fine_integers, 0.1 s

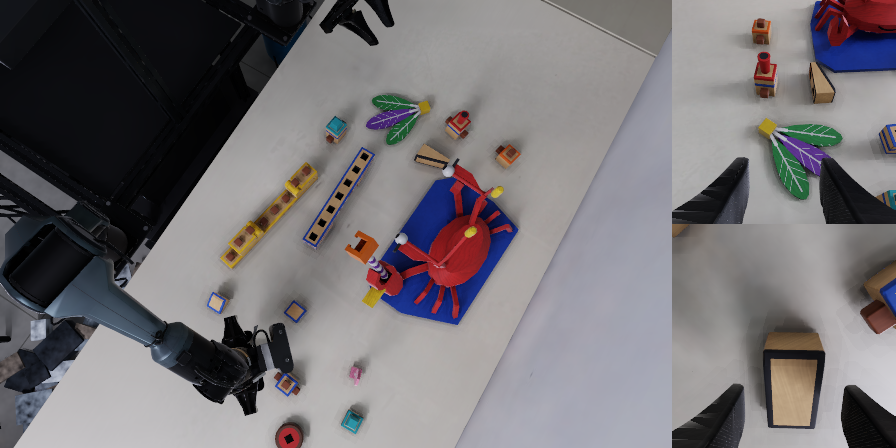R 352 -332 46, 0 0 -100, 75 -67 0, 51. L 232 279 203, 77 -7 -63, -10 -99 -1, 41. Camera 453 -195 964, -12 18 -98, 84 55 0
35166,-33161,4602,-28634,-12830,-11,5106,23226,27946,20329,28089,-1489,13301,4106

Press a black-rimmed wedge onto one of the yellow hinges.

35065,-33333,3349,-28654,-12978,32,5144,23234,27955,20308,28096,-1492,13288,4206
